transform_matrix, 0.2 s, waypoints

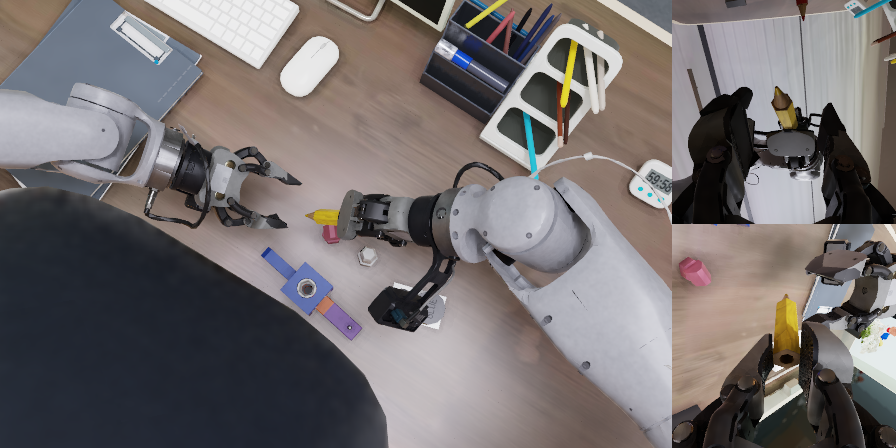R 321 18 215, -26 68 -68, -26 63 73, 19. L 303 102 179, 27 -87 -42, 96 24 12, 45. Camera 194 -44 967, 15 9 -98, 54 -84 0
right matrix: -0.930 -0.255 -0.264 0.321 -0.367 0.634 0.680 0.018 -0.006 0.730 -0.684 0.215; gripper: 0.019
left matrix: 0.006 0.964 0.267 0.303 0.432 0.238 -0.870 0.102 -0.902 0.120 -0.415 0.179; gripper: 0.045

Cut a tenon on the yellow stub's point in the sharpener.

right matrix: -0.875 -0.393 -0.282 0.309 -0.481 0.645 0.594 0.017 -0.051 0.656 -0.753 0.213; gripper: 0.000
left matrix: 0.432 0.865 0.257 0.302 0.492 0.013 -0.870 0.101 -0.756 0.502 -0.420 0.179; gripper: 0.046
